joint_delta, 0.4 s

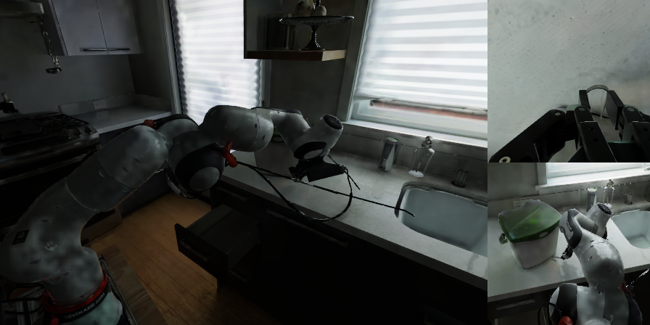R joints -26 54 23 -59 12 118 -87, 807 -76 35, 21 45 -87, -92 39 -3, 24. Camera 27 -575 548, 61 66 -44, 73 -68 -1

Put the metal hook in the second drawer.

R494476504494504467509476
